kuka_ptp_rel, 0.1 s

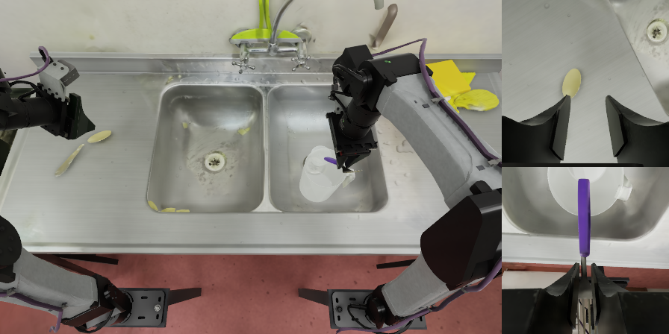R joints 14 107 94 -76 1 9, 308 -211 296, 2 -2 -100, 8 -100 2, 14. L joints 26 105 83 -39 34 47, 415 407 288, 60 -33 -73, -50 -87 -1, 44. Camera 55 -5 870, 38 0 -92, 1 -100 0

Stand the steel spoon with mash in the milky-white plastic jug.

R: PTP_REL {A1 -0.11, A2 -0.15, A3 0.00, A4 -0.01, A5 -0.17, A6 -0.03}
R: GRIP(0.0)
L: PTP_REL {A1 2.11, A2 3.67, A3 3.88, A4 -4.16, A5 -2.51, A6 4.80}
